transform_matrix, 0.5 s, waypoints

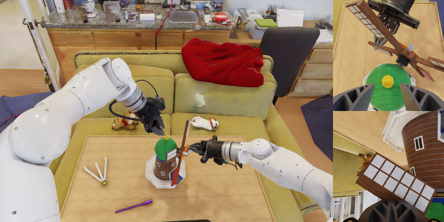R 569 -134 213, 48 77 -42, -85 53 0, 0. L 541 -4 349, -2 -53 -85, -100 3 0, 29. Camera -36 18 979, 73 -5 -68, -5 -100 2
right matrix: -0.225 -0.846 0.484 0.569 -0.358 0.533 0.766 -0.134 -0.906 0.000 -0.423 0.213; gripper: 0.000
left matrix: -0.030 -0.999 -0.017 0.541 -0.846 0.034 -0.531 -0.004 0.532 -0.002 -0.847 0.349; gripper: 0.029

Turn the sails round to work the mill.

right matrix: -0.228 -0.848 0.478 0.531 -0.361 0.530 0.767 -0.117 -0.904 0.002 -0.427 0.174
left matrix: -0.029 -0.999 -0.015 0.541 -0.847 0.033 -0.531 -0.004 0.531 -0.003 -0.847 0.350
